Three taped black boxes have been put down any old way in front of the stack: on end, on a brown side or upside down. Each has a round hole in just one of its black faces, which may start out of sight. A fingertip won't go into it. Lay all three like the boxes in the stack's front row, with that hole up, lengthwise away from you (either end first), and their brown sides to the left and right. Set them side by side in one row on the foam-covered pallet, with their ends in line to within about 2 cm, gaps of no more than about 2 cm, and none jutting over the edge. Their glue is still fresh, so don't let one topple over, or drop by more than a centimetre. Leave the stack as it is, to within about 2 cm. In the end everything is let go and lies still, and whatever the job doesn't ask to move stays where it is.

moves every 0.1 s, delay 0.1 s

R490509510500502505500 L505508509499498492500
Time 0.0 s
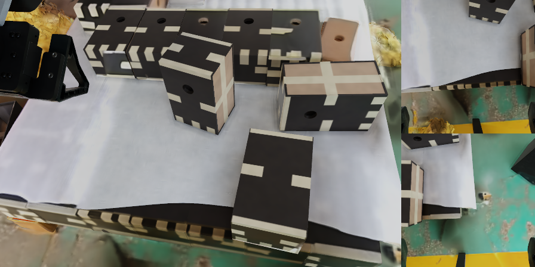C553 R581563289510589545598500478098 L447561320510588547598500479098

R480518520500503510500 L509515518497496485500
R466529535501503514495 L510526535495493476500
R457535544501503516495 L509534546494490471500
R450539547501503517475 L508538551492489469500
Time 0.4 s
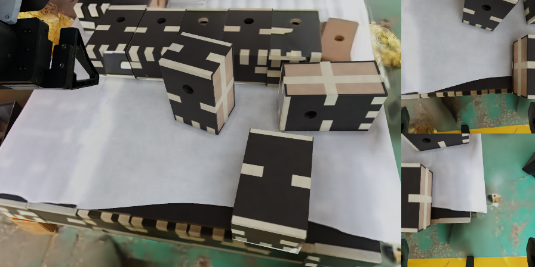C553 R572571299502589546598508479094 L448568330521586546598484485098

R449539547501503517477 L508538550491489469500
R448539546500502516460 L508537550491490469495
R448539545500502516467 L507538548491490469495
R448540545499502515460 L506539547490490468495
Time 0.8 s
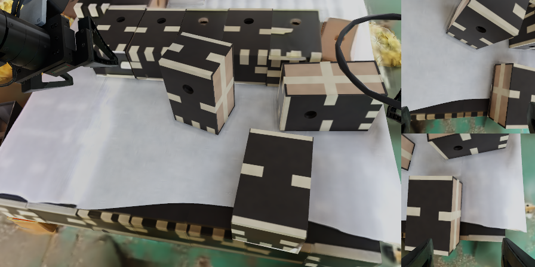C553 R556585317490587548596522482041 L448582349540582542590457499094

R449540545499501515470 L506540546488490468500
R449540546499501515473 L506540545487490467500
R449541546499500515486 L505535548488490467500
R449541546499500515500 L505531548489490467500
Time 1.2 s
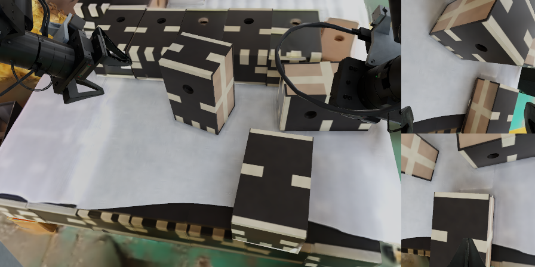C553 R541599334478584549593534483000 L449601363558573535573434517091

R449539547499500515500 L505531548488490467500
R449533551501500515500 L508533545486491467500
R449527555503499516500 L510534543484491467500
R449526556503499517500 L515535541483492469500
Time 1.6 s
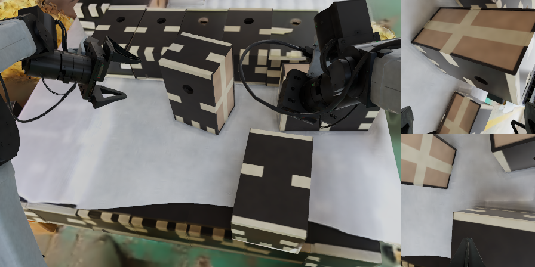C553 R526616349468581548588545484000 L451617378575559531548420536091

R450529555503498517500 L520536540483493471500
R452530554503498517500 L529532540487495477500
R453531553503497518500 L537528538491498483500
R465522543503498516500 L539515529495500489500
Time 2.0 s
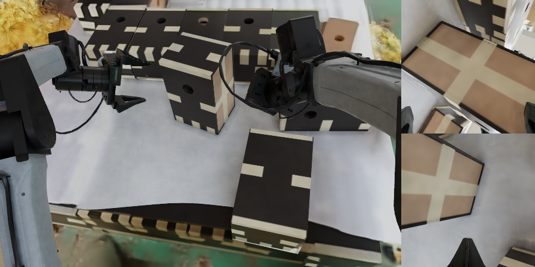C553 R513631368455574550581557487000 L455633392583546531527418550091

R476514533503498514500 L533506522498501494500
R482503524503499509500 L525500514499501496500
R483498522504499506500 L520500511501501497500
R484496517504499504500 L517502506
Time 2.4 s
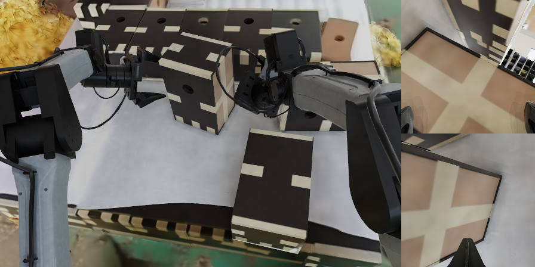C553 R508638376449570551576564488000 L464635397585544530525417550091

R484498513503499503500 L516504504
R484497509502498503500 L513505502500501498500
R486496508502498502500 L510506501
R489495506502499502500 L508508499
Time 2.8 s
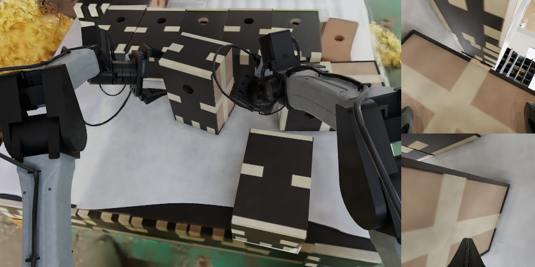C553 R506639378448568552575565489000 L467634399585542531525416548091

R491495504 L506508497
R492496503 L506509497
R492496503 L506508497
R492496503 L506508497
R493496504 L506508497
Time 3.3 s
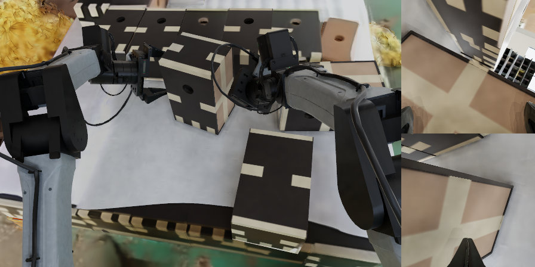C553 R505638379448568552575565489000 L468634399585542531524416548091

R495497503 L504506498
R498499501 L502503499
hold
L500497500
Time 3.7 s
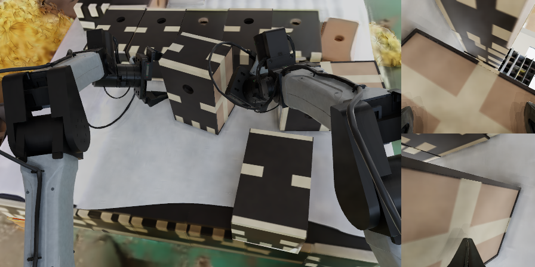C553 R504638379447567552574566490000 L469637398586543529524417550091

L500497500
L499497501
L500498501
L499498501
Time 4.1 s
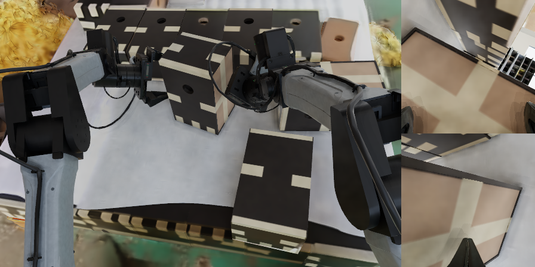C553 R503637379447567552574566490000 L469636398586542529524417550091

L499498501
L499498501
L499498501
L499498501
hold
L499498501
hold
L499498501
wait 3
R497501501 L502499499
R494501503 L505499496
R485496501500497502500 L514495492500502498500
R476488499502495503500 L523489487499505496500
R462478494503491506500 L538478483500509493500
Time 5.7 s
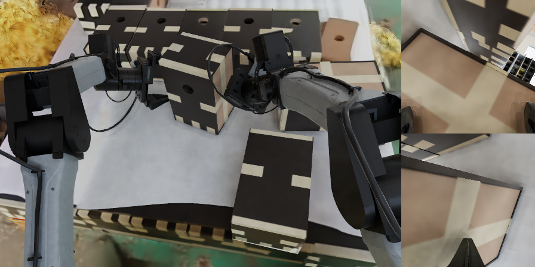C553 R502639379446567551574567491000 L470639397586542528524417550091

R450471491505488508500 L550471478500513490500
R441466488505485510500 L559470473499516488500
R431462485506482511500 L568469468498519485500
R430433487511481513500 L568449469501520483500
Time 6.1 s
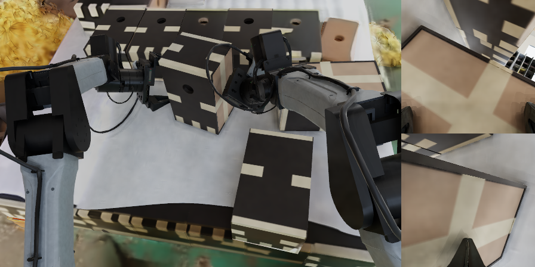C553 R502639380446567551574567490000 L470639397586542529524416549091

R429404488515480514500 L568430471504521481500
R427402480514479515500 L561423466505521481500
R424400473513479515500 L553416461506521480500
R416403459513476516500 L539420451507520479500
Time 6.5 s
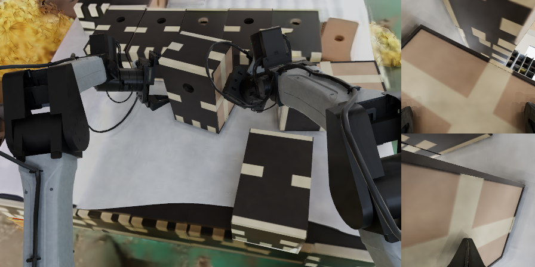C553 R502637380447568551574567489000 L470636395586542529525417549091

R408409445512474517500 L526429443507519477500
R401418437512473518500 L515441438506516477500
R400424434510472518500 L510450440507514479500
R405427433509473518500 L509453441507511480500
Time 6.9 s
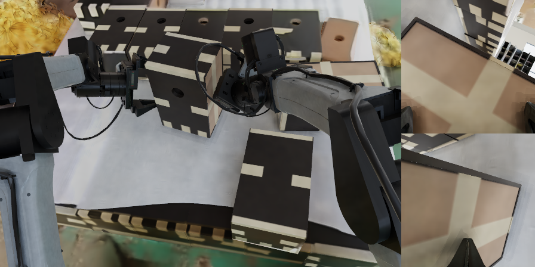C553 R493632369442566548573568495000 L460632383587540529522417551091

R410426435510474518500 L510453445509510481500
R414425437511475518500 L509452446509508482500
R416425437511475518500 L507453449510506483500
R417426437511475518500 L504457450510503484500
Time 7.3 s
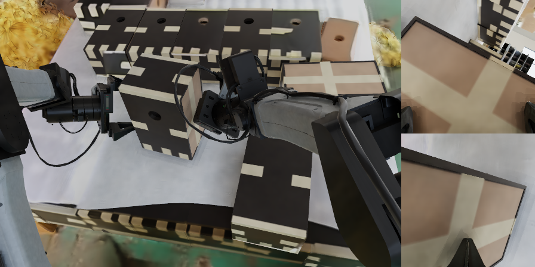C553 R482633355436564543571570501000 L448632367586540531520417553091

R419427436510475518500 L502461451509501485500
R420427436510475518500 L501465452509500487500
R422428435509475518500 L499468453508498488500
R423429435510475518500 L498472453507496490500
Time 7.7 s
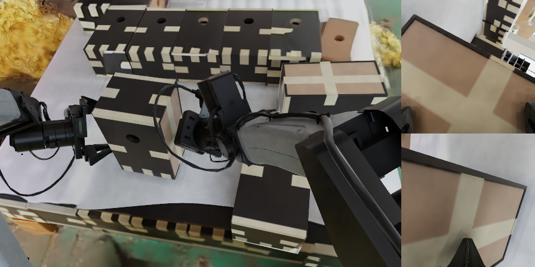C553 R471632343431562539569572508000 L437630352584540537516417553091

R424431434509476518500 L497475453505495491500
R433440444508478517500 L506481464503496489500
R441448455507480516500 L515487477502498488500
R450448465507482515500 L525485488502501487500
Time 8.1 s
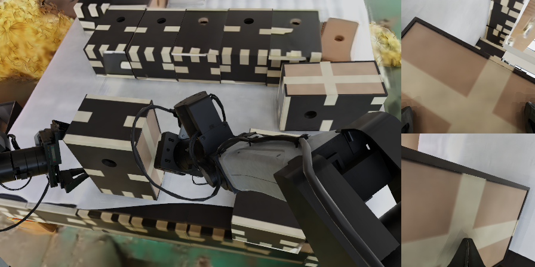C553 R463632333427560534566574513000 L428631340579542545513417555091

R454445470507483515500 L529482493503502487500
R454444471507483514500 L529481495503502487500
R454443472507483514500 L529481495503502487500
R453443472508483515500 L529480495502502487500
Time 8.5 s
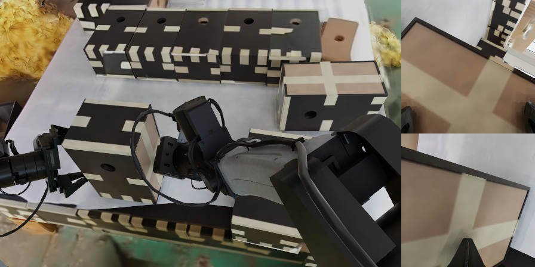C553 R463633332427560534566574513000 L428632339579542545513417554091

R453442472508483515500 L529480495502502487500
R454443472507483515500 L529480495502502487500
R454443472507483514500 L529480495502502487500
R454443472507483514500 L529480495502502487500
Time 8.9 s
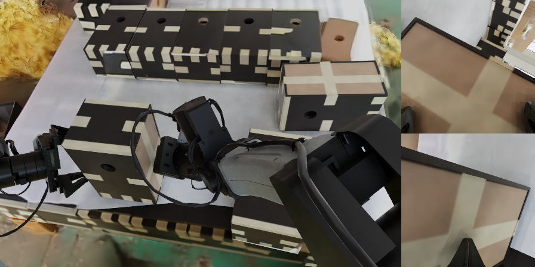C553 R463633332427560534566574513000 L428632339579542545513417554091

R456454473506484513500 L527485494502502487500
R458465473505485512500 L525490493501501487500
R460470474505486511500 L523494493501501487500
R462475475505487511500 L521498493500500487500
R465478477504487509500 L520500493500500487500
R468481479503488508500 L519499494500500488500
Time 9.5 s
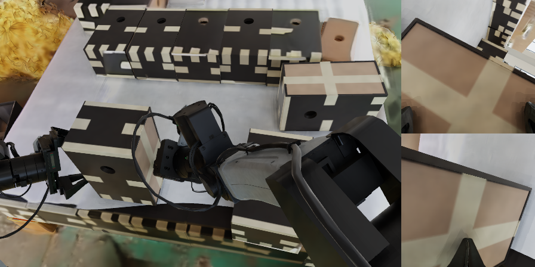C553 R462635332427558535566574514000 L427634339579542545513417554091

R473484481502490507500 L518499494500500489500
R477487483502491506500 L515500494500500491500
R484490487501494504500 L512501495499500494500
R492497491500496501500 L509502495499501496500
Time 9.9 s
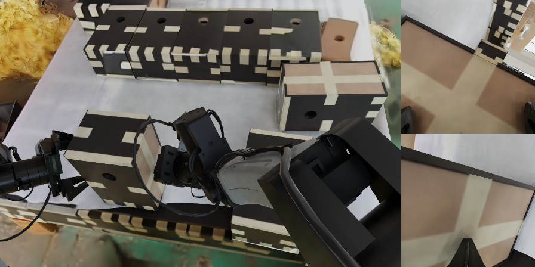C553 R462638330426559533566574513000 L427635339579540546511416553091

R497497497500498500500 L506500498500500497500
R502498502500500499500 L503498500501500498500
R516493499500501499500 L489496498503501500500
R530488496499502499500 L475493495504502502500
R535481497500509500500 L474488497501501503467
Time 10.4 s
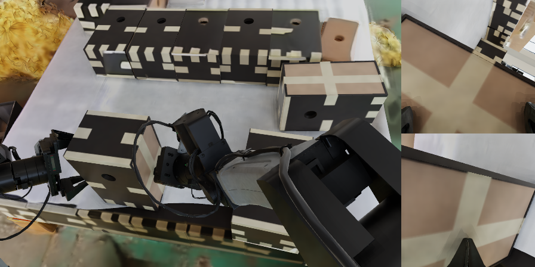C553 R464640328427561531567574511000 L426633338581539544509417555091

R533465506504517503500 L476486499498499505467
R520447510510525509500 L488473498492500507460
R514441508511531512500 L495460495487500509460
R503450504509526512500 L500456497489500510460
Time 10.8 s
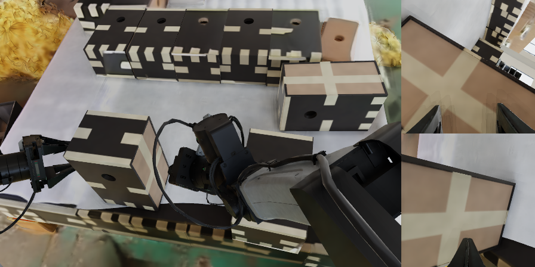C553 R471630329430552549562578506000 L420627338580544542511422561026

R491459499507519511500 L504460500494500509473
R488476503504512507500 L513481500495500504490
R489486507502507503500 L518496501496500502500
R492489511502505502500 L517502500497500501500
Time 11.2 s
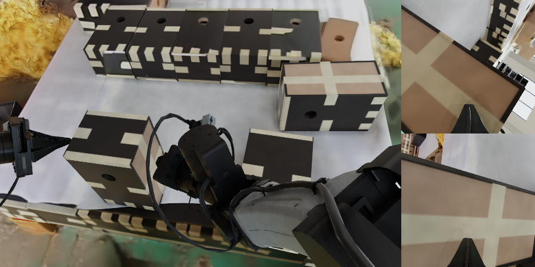C553 R467623327433545559557582502000 L422618340576550541516424563000

R492490514503504501500 L516502497497501501500
R494493510502503500500 L511500496
R495494508502502500500 L509499497500501502500
R496492507 L507498496
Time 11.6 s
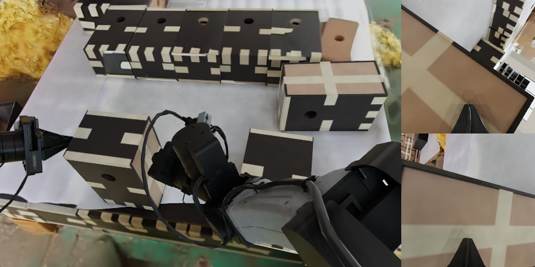C553 R465623330433543560556583503000 L424620340577550540516425564000

R497493506 L506497495
R498493505 L505496495
R498493505 L505496495
R498492505 L505496495
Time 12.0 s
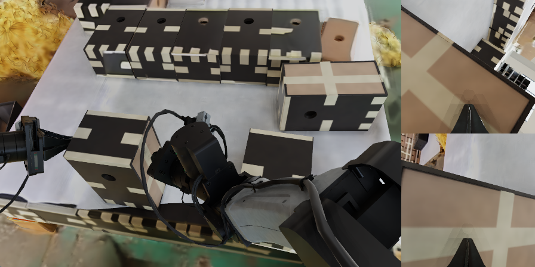C553 R464623330433543560556583503000 L425620340577550540516425564000

R498492505 L504497497
R499494504 L503499498
R500496502 L501501499
R500497501
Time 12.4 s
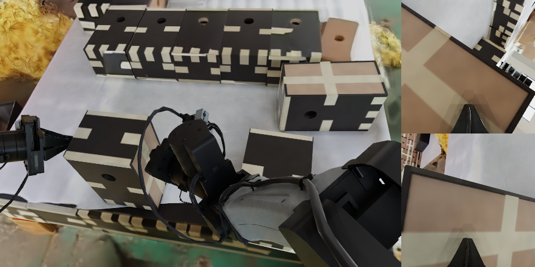C553 R464622331434543561556583503000 L426619339576551540517425564000

R500497501
R500497500
R500497500
R500497500
R500497500
R500498500
R500497500
R500497500
R500498500
R500497500
R500498500
R500498500
R500498500
R500498500
R500498500
R500498500
R496498500500501500500 L503500499498499499500
R492498501 L506500498497499499500
R487495497501499501500 L510500497497500498500
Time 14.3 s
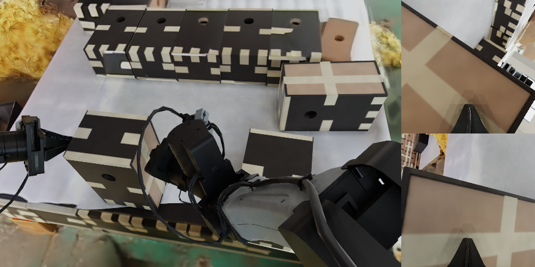C553 R463621331434543562556583502000 L426619339576552539517426565000

R484493494502497502500 L512499497498501497500
R479493490502493503500 L515499497498502495500
R471489485503489504500 L520498496497502493500
R470486491506485502500 L525498504499503492500
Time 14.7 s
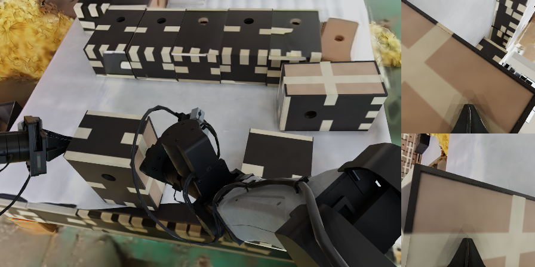C553 R462621331434542562556583503000 L427619339576552539517426565000

R468483496510481500500 L529499512501503490500
R470481510513479497500 L534498526506506491500
R472481521515478495500 L537498536508508491500
R472485526516477494500 L540501540509509492500
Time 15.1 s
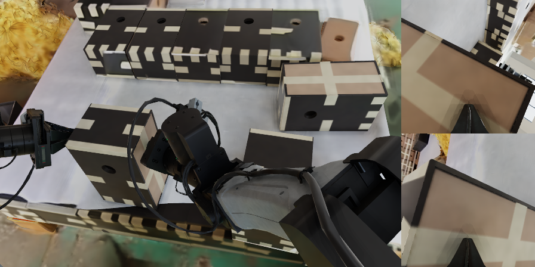C553 R464618339435543562562578510000 L429618348575549544520420556000

R471490525516476494500 L542504539509509491500
R467492523516475494500 L544506535509510491500
R464493521516474494500 L547507533509512490500
R462496518517473494500 L551510531508513489500
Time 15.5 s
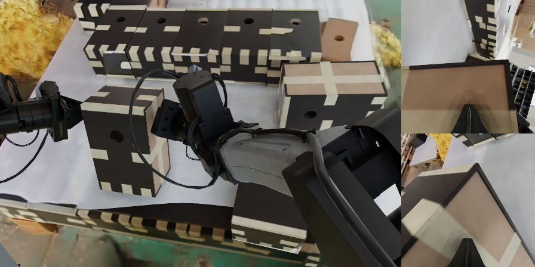C553 R467618355436545563570569522000 L432618364574545550528412538000

R459497516518472495500 L555511530509514488500
R457499514518472495500 L557515528508515488500
R455500513518472495500 L559517524507516487500
R454502510518472495500 L561521521506517487500
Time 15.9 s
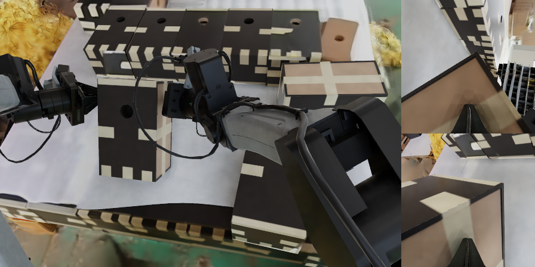C553 R470622370437546563575556535000 L434624378573541555534409523000

R452505508519472495500 L563525518506518487500
R451509504519471495500 L565529513505519486500
R449512502519471495500 L566533510504519486500
R447514496518471495500 L566536504503519487500
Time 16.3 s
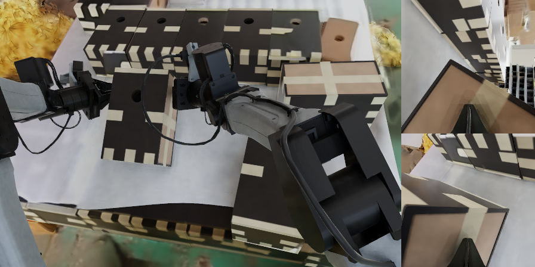C553 R472631383438547563578542546000 L437633390572536560537408511000

R445516492517471496500 L567538500502520487500
R444513485515472497500 L566535493501521487500
R443510479513473498500 L565532488500521487500
R440500465511472498500 L558526473497520486500
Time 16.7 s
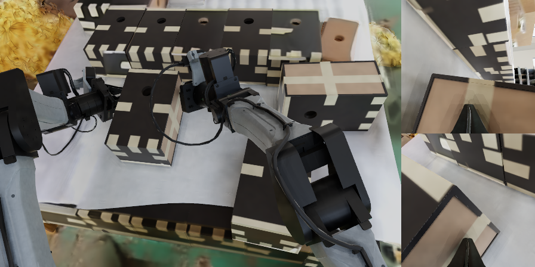C553 R474642390440548563579528554000 L438644396571532563537407505000

R437494453511472498500 L552525461494518485500
R434491439512471497500 L546514449494518484500
R431489427512470495500 L541504440494518483500
R429480423514470494500 L536495438496517483500
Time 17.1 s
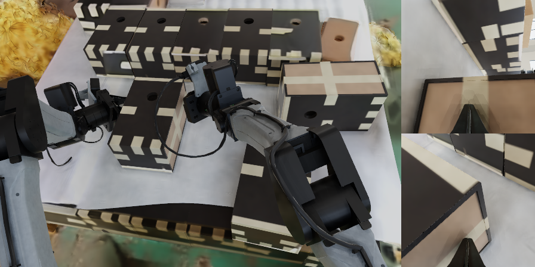C553 R475646385440549563578516561000 L439649390571529565534406505000

R428480422514470494500 L533493437496517483500
R429479422514470495500 L533493439497517483500
R431480422514469495500 L532492439498516484500
R433480427511470497500 L533491446499517485500
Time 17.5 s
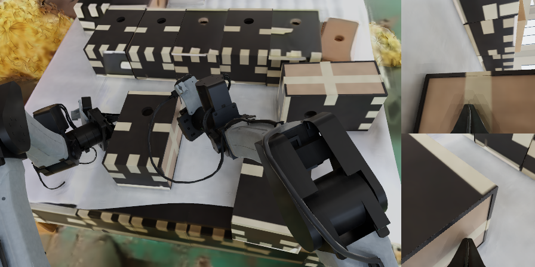C553 R472645373442550564574499568000 L436650376570525567528404507000

R434480432509471500500 L533490452499517486500
R445488449506477502500 L532496467499516489500
R456498462503482502500 L529502478499514492500
R461505467500484502500 L526507484499513493500
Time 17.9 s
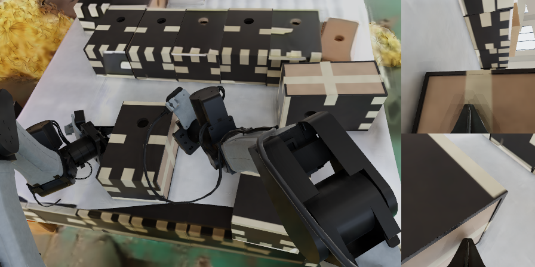C553 R471645367442550564570491571000 L434650370569523569524403508000

R466513469498486502500 L522511486498511494500
R466512469498486502500 L523511485498511494500
R465512469498486502500 L523511485498511494500
R465512469498485502500 L523511485498511494500
R465512469498485502500 L523511486498511494500
R465512469498486502500 L523511486498511494500
R465512469498486502500 L523511485498511494500
R465512469498486502500 L523511485498511494500
R465512469498486502500 L523511485498511494500
R479519477497491500500 L511505494500506497500
R494526485496496498500 L498498502502501501500
R504521477497494498500 L486495498503501502500
R514516470497493498500 L474492493505502502500
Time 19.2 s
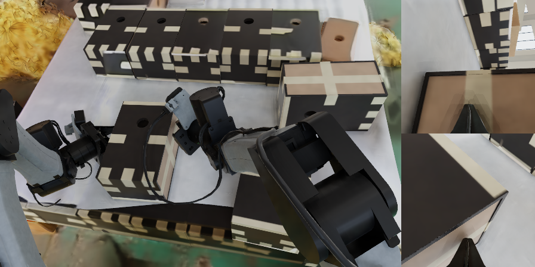C553 R471646366442550564570490571000 L434650370569523568524403509000

R515504466498488495514 L477477494505501502500
R512480474503484495509 L480461501507500503500
R507467480507481495540 L489440504507500504500
R507470480506480495540 L494432501505501503500
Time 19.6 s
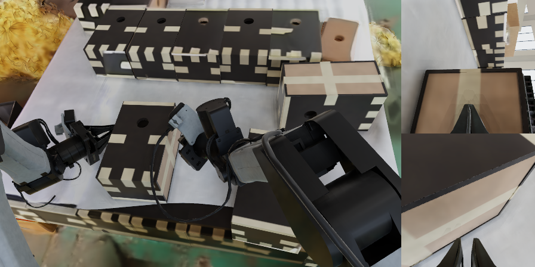C553 R473644357437554556560488579027 L430641369569523568524403508000

R507485478504479493540 L495430499504501502500
R505495476504478492540 L496430499505501502500
R504503480504477492531 L495455492504501502500
R504506484504477492513 L493478486504501502500
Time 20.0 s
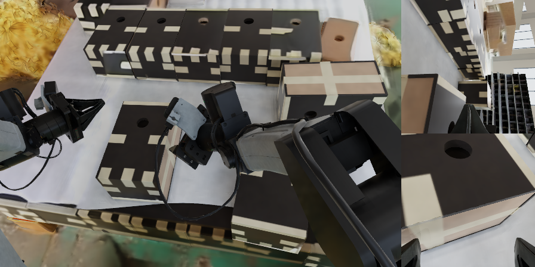C553 R473640351432558544542482589087 L430618370570522568525403505000

R502512488504479493500 L492497478
R499515492506480495500 L491503472
R499522490503485496500 L493499470
R501532486499490497500 L495495470504500502500
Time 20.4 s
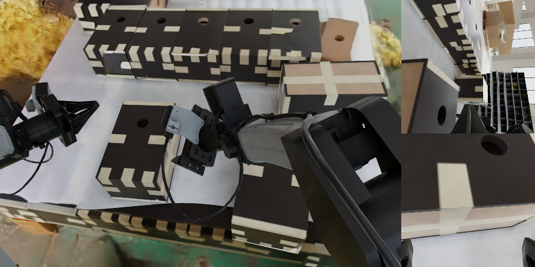C553 R472639348429561534524475594089 L429619362570523568524403507000

R496538490496494498500 L497496470505501503500
R490540495495497499500 L499498470504501503500
R488534498496498499500 L500499472505501503500
R485525497497498499500 L501499473505501504500
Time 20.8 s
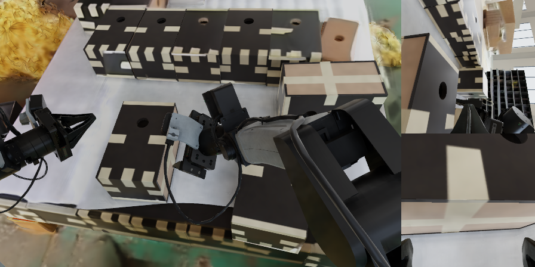C553 R471646348429563532521476595089 L430618353570523568525403506000

R476514494498496501500 L501500475504502504500
R470509492498495503500 L501500476504503504500
R466512491496495503500 L500500479506503505500
R461513490495495504500 L501500480506503506500
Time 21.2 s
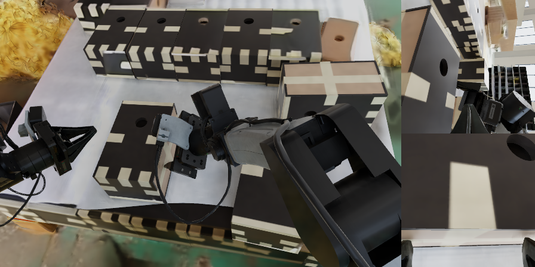C553 R465644349427561531519474595089 L431619345571524566526404507000

R453514490495494509500 L502500480505503505500
R448515489495493513500 L502500481505504505500
R445517489495492517500 L502500482506504505500
R446517489495491519500 L502500483507504506500
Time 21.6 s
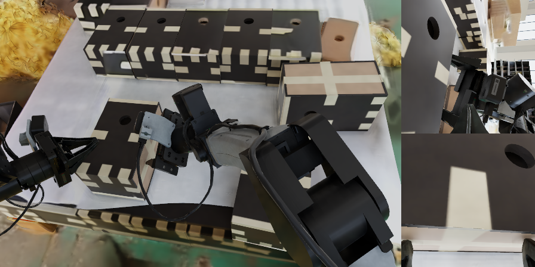C553 R452644352421552531520474594089 L434620338573527562528404509000

R447518489496491519500 L503499483507504506500
R448518489496491517500 L504500482506504506500
R454518489496492512500 L505502481505504506500
R459518487496493508500 L506504480505504506500
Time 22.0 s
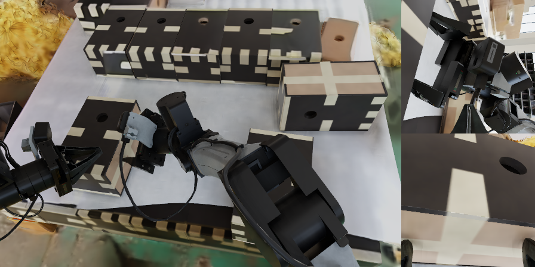C553 R437644355411535529520474594089 L437620333576529559531405506000

R467518486496494504500 L508506478503504506500
R473520485496495501500 L509507477502505506500
R482521484496496500500 L510507478501506507500
R487522483496496500500 L511508478502506507500
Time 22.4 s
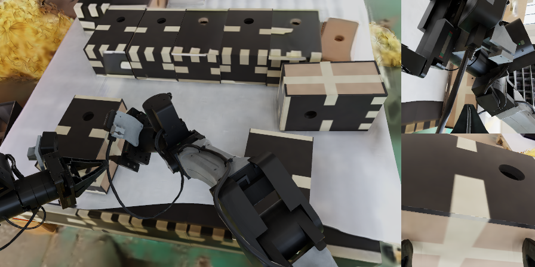C553 R431643356409531528520474594089 L442622325578531554533406507000

R490523483496496499500 L507506486503504506500
R490523484496496499500 L503504492503503504500
R490523483496496499500 L500502497502501503500
R490523483496496499500 L499501498
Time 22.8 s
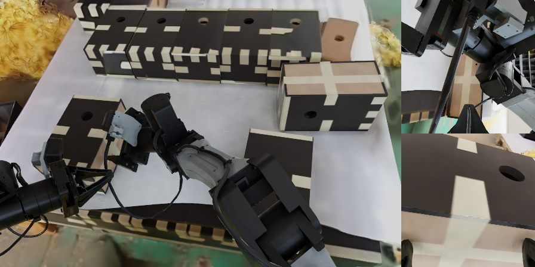C553 R430643356409531528520474594089 L443623322579534552537407505000

R492523484496496499500 L499501498
R493521485496496499500 L499501498
R496516488497497499500 L500501498
R499508494498498499500
